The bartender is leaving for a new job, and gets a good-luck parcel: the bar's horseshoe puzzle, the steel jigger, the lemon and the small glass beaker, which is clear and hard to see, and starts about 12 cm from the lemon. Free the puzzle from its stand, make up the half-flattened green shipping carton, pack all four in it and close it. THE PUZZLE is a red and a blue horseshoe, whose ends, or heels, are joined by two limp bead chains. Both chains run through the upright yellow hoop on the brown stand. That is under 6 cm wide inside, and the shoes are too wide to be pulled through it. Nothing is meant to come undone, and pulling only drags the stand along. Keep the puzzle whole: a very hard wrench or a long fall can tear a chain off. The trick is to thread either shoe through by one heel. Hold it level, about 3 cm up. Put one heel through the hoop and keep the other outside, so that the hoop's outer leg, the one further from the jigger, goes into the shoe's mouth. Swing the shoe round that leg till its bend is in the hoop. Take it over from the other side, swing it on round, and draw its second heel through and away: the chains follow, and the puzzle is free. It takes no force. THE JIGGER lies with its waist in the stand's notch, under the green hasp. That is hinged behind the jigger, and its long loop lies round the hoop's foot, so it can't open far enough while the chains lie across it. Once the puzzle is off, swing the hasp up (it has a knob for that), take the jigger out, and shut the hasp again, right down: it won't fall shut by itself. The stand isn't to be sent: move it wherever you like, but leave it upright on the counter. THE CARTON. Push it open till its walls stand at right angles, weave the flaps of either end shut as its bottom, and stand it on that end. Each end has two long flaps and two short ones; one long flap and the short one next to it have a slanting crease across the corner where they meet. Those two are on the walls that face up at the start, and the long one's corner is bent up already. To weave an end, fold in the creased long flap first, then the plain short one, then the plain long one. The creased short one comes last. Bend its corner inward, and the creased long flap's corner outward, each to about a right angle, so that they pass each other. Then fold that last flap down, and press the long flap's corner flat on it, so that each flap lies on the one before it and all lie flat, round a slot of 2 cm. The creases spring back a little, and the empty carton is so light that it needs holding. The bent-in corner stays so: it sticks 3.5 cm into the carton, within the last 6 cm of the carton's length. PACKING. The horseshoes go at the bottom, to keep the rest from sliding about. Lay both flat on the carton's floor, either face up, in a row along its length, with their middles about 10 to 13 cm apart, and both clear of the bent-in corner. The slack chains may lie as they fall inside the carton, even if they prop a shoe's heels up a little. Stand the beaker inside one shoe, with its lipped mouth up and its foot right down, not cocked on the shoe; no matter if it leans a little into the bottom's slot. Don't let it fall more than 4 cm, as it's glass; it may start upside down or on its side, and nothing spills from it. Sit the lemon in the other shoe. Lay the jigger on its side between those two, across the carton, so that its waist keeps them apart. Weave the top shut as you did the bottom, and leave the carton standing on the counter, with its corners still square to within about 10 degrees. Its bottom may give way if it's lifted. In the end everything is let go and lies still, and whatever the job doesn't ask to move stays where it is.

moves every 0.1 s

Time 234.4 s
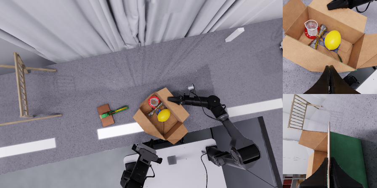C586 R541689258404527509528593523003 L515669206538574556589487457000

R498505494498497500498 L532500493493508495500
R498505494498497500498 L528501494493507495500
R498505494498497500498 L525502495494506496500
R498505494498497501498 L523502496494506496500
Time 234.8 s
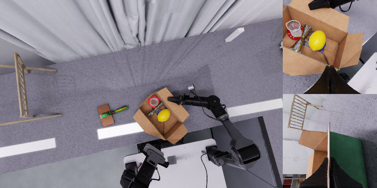C586 R541689258404527509528593523003 L524667203546574550585481450000

R498505494498497501498 L520502497494505497500
R498505494498497500498 L517503498495504498500
R498505493498497500498 L515504498495504498500
R499505494498497500498 L513504499495503498500
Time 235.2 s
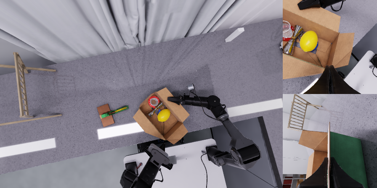C586 R541689258404527509528593523003 L529667201550573546582477447000

R498505494498497500498 L512503499496503498500
R498505494498497500498 L512503499496503499500
R498505494498497501498 L512503499496503499500
R498505494498497500498 L510504500496502499500
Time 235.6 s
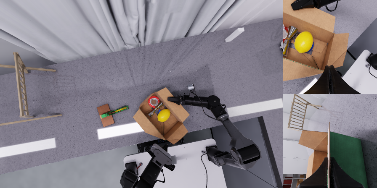C586 R541689258404527509528593523003 L531666201552573544580476445000

R498505493498497500498 L507505500496501499500
R499505494498497500498 L505505501496501499500
R498505494498497500498 L504505502497501500500
R498505494498497500498 L503505502497500500500
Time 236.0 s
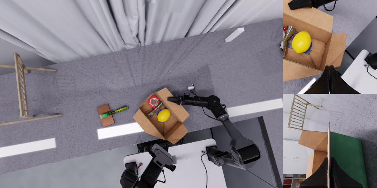C586 R541689258404527509528593523003 L532666200553573543579475445000

R498505494498497501498 L502506502497500500500
R498505494498497500498 L502504502
R498505494498497500498 L501503501
R498505494498497500498
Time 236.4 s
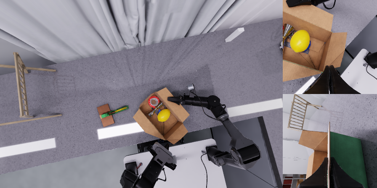C586 R541689258404527509528593523003 L533667201554574541579473445000

R498505494498497500498
R498505494498497500498
R498505494498497500498
R498505494498497501498
R498505494498497501498
R498505494498497500498 L507509490496501500500
R498505494498497500498 L515518480492502499500
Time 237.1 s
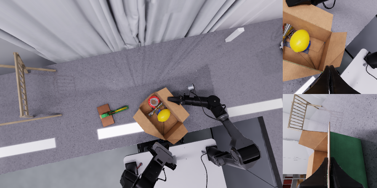C586 R541689258404527509528593523003 L534668199554574539579472445000

R498505494498497500498 L520525473489503499500
R499505494498497500498 L522530475487503498500
R499505494498497500498 L523531478488503498500
R498505494498497500498 L520526484490502498500
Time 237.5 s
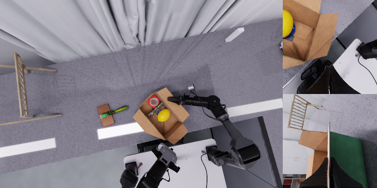C586 R541689258404527509528593523003 L540677191556578527576464446000

R498505494498497500498 L520527498489502498500
R498505494498497501498 L520528510489502498500
R498505494498497501498 L509513518492502498500
R498505493498497500498 L497496522496501499500
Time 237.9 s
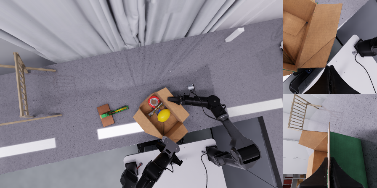C586 R541689258404527509528593523003 L545685194557580517575457450000

R499505494498497500498 L493488524
R499505494498497500498 L494491524
R498505494498497500498 L502501521
R498505494498497500498 L509507518
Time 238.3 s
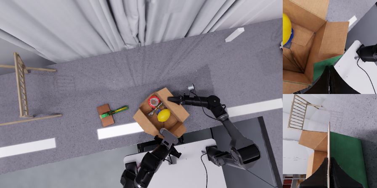C586 R541689258404527509528593523003 L544683204557580517575457450000

R498505494498497500498 L509505510
R498505494498497500498 L506501504
R498505494498497501498 L503499500
R498505494498497501498 L503498498
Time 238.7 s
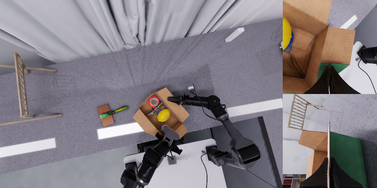C586 R541689258404527509528593523003 L545684206557581516575457450000

R498505493498497500498 L489491495505499499500
R498505494498497500498 L476484492509498500500
R498505494498497500498 L465479490513496501500
R498505493498497500498 L471481491511497501500
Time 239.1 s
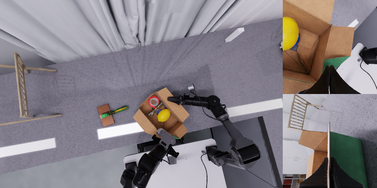C586 R541689258404527509528593523003 L539680205557579524576461449000

R498505494498497500498 L468489495510497502500
R498505494498497500498 L462496498511497503500
R498505494498497500498 L456498499512497504500
R498505494498497500498 L467497499510498503500
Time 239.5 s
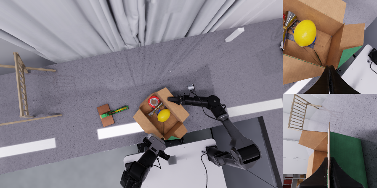C586 R541689258404527509528593523003 L527678205553577535579469447000

R498505493498497500498 L469498499509498502500
R498505494498497500498 L466500500510497501500
R498505494498497500498 L459501501511497502500
R498505494498497500498 L469500500509498501500
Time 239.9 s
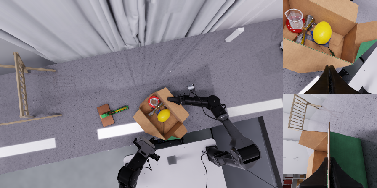C586 R541689258404527509528593523003 L515678206550574545582477447000

R498505494498497500498 L471502500509499501500
R498505494498497501498 L468506500509498501500
R498505494498497501498 L464509501510498502500
R499505494498497500498 L472520503510499501500
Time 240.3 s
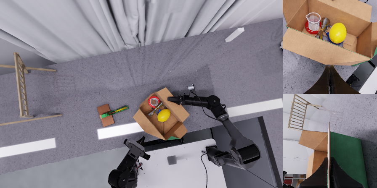C586 R541689258404527509528593523003 L502680207546570555584485448000

R499505494498497500498 L482529505509501500500
R498505493498497500498 L487536507509501500500
R498505494498497500498 L494525505506501499500
R498505494498497500498 L501524510507500498500
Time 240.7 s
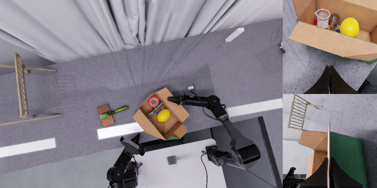C586 R541689258404527509528593523003 L497690209544565562584493447000

R499505494498497500498 L507529516507500497500
R498505494498497500498 L508530517507500498500
R498505494498497500498 L515519519506500498500
R498505494498497500498 L522507521506500498500
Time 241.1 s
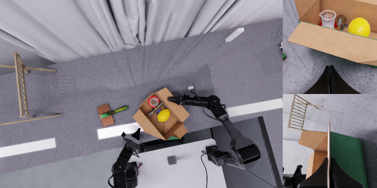C586 R541689258404527509528593523003 L498697216542558570586500448000

R498505494498497500498 L521489516502501498500
R498505494498497501498 L517475509
R498505494498497501498 L518467508496502498500
R498505493498497500498 L522468508494503500500
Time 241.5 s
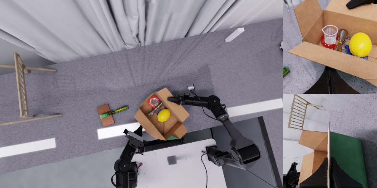C586 R541689258404527509528593523003 L502688222540557572587502450000

R499505494498497500498 L529477512492503501500
R499505494498497500498 L532486516491502501500
R498505494498497500498 L534494520492502501500
R498505494498497500498 L532499521493501502500
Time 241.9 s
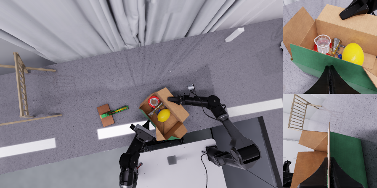C586 R541689258404527509528593523003 L511684229540564566586499448000

R498505494498497500498 L523500514495501501500
R498505494498497500498 L519502512497500501500
R498505494498497500498 L517504511498500502500
R498505494498497500498 L517505512498501502500
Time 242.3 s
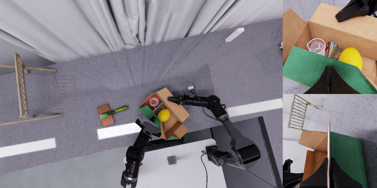C586 R541689258404527509528593523003 L518686234540568562585498448000

R498505494498497501498 L512503509
R498504494498497501498 L508504506500500502500
R498505494498497500498 L505505503
R498505493498497500498 L504505502
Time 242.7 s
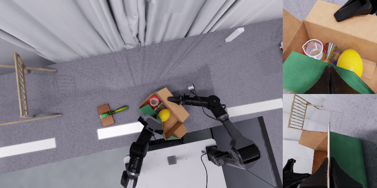C586 R541689258404527509528593523003 L520689236539570560585497448000

R498505494498497500498 L503505501501500502500
R498505493498497500498 L502507500
R498505493498497500498 L501509499500500502500
R498505494498497500498 L501510499
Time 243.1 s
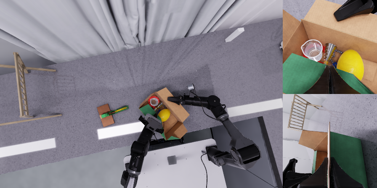C586 R541689258404527509528593523003 L521691236539570560585498448000

R498505494498497500498 L501507498
R498505493498497500498 L500504498
R498505494498497500498 L500503498
R498505494498497500498 L500502497
R498505493498497500498 L500502497
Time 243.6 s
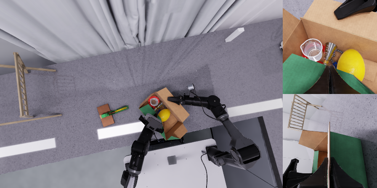C586 R541689258404527509528593523003 L521692237538570560586498448000

R498505494498497500498 L500502497
R498505494498497500498 L500502498
R498505494498497500498 L500502497
R498505494498497500498 L500501497
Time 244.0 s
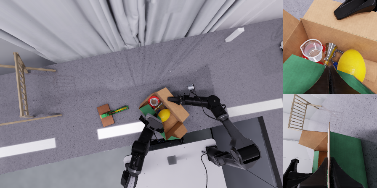C586 R541689258404527509528593523003 L521692237538570561586499448000

R498505494498497500498 L500501497
R498505494498497500498 L500501497
R498505494498497501498 L500501498
R498505494498497501498 L500501498
R498505494498497500498 L500501498
R499505494498497500498 L500501498
R498505494498497500498
R498505494498497500498
R498505494498497500498 L489491497499501500500
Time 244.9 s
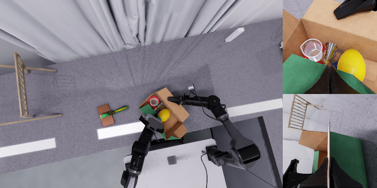C586 R541689258404527509528593523003 L521692236538570561585499448000

R498505494498497500498 L479480496500502500500
R498505494498497500498 L472472496501503500500
R498505494498497500498 L466466501503503498500
R498505494498497500498 L464461506506503497500
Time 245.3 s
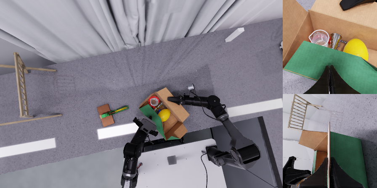C586 R541689258404527509528593523003 L511689233539574555583498445000

R498505494498497500498 L465460509507503497500
R498505494498497500498 L465463514508503496500
R498505494498497500498 L466467519507503496500
R498504494498497501498 L471473520506503496500
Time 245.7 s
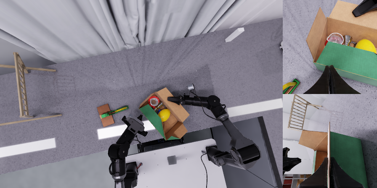C586 R541689258404527509528593523003 L499680236541571557582499442000

R498504494498497501498 L479483530505503496500
R498505494498497500498 L485489538505503496500
R499505493498497500498 L488491542506503495500
R499505494498497500498 L498495543506503495500
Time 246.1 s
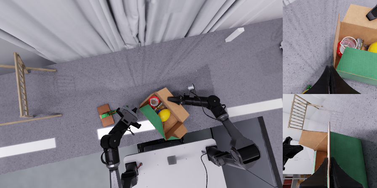C586 R541689258404527509528593523003 L492682246544570556580499439000

R498505494498497500498 L508498543506503494500
R498505494498497500498 L511495534506502495500
R498505494498497500498 L520492524507502495500
R498505494498497500498 L526488516507501495500
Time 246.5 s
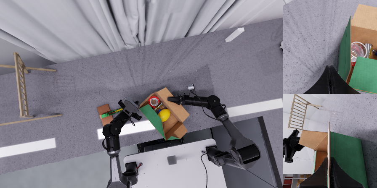C586 R541689258404527509528593523003 L496687255547570554577498437000

R498504494503497495498 L531478506507499495500
R498503493507498489498 L533472497506496495500
R497502494511499484498 L532477488504494495500
R497502494513499482498 L531482483504493497500
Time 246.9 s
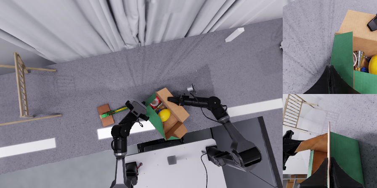C586 R541688258407536512538587531003 L505686253546569556579498438000

R498503494513499482498 L527493483504492497500
R498503495513499482498 L523502486504491497500
R498503495513500481498 L517509491504491497500
R498503495513500481498 L513513495503492498500
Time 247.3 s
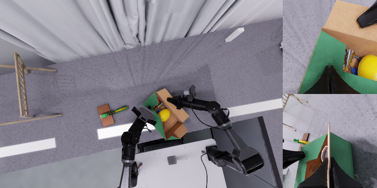C586 R540686257416550519553572544003 L512691247541569560583499445000

R499503496513500481498 L508506499503494498500
R499503497513500482498 L504498501503496498500
R500503497512500482498 L503498501
R500502497513501482498 L502499501
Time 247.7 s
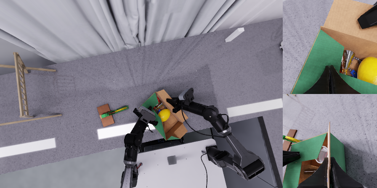C586 R539685256427562528565553554003 L513691247539567563585500448000

R501503497508500487533 L502499501
R502505498503500492533 L502499501
R502500500501500497523 L502499501
R499495500 L502499501
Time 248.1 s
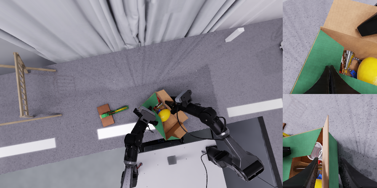C586 R540688256434568531570543557034 L514691247539567563585500448000

R498494499
R497494499
R497494499
R498494499
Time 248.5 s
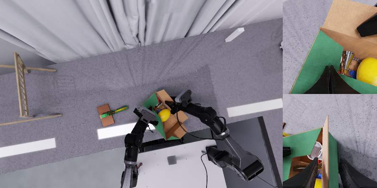C586 R540688256434569531571543557035 L514691247539567563585500448000

R498494499
R504483497
R510472494
R515462492
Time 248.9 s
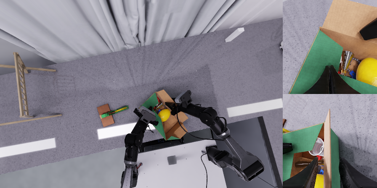C586 R540688253435571526570544556035 L514691247539567563585499448000

R519450495504502503500
R523443498507502504500
R527442500507502504500
R527455504511497501500
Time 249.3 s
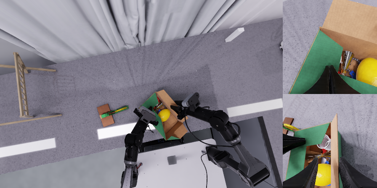C586 R546676249434571525569543558035 L514691247539567563585499448000

R524467507515493498500
R521478509519488496500
R519483510521486496500
R518484511521485496500
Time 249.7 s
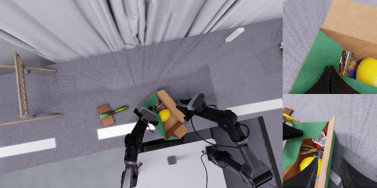C586 R552673250436572525561529573035 L514691247539567563585499448000

R517485510521485497500
R516487509520485497500
R516488509520485496500
R516488509519485496500
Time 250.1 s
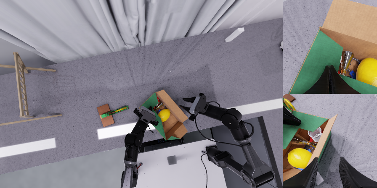C586 R557674252436573525546510588035 L514691247539567563585499448000

R516488508519485496500
R515489508518486497500
R513489508516488498500
R512489507513490499500
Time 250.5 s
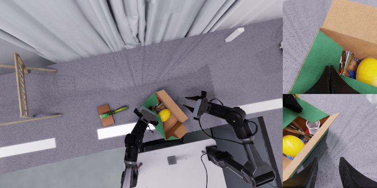C586 R561674253437573526529492595035 L514691247539567563585499448000

R511489506512491499500
R510490506512492499500
R510490506512492499500
R508489506510494501500
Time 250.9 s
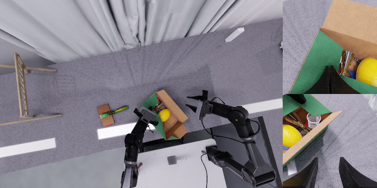C586 R564674254438574526517480597035 L514691247539567563585499448000

R505489504506497502500
R503489504503500504500
R502489503502502504500
R502489504502502504500
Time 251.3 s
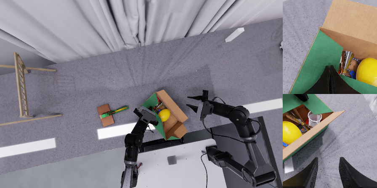C586 R565674254438574525514478597035 L514691247539567563585499448000

R502489504502502504500
R502490503502502504500
R501491502502501503500
R500494502
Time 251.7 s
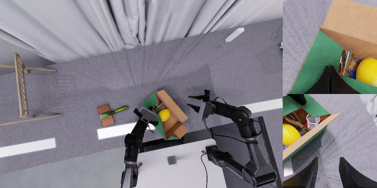C586 R565672255436572527515478596035 L514691247539567563585499448000

R500498502
R500499502
hold
hold
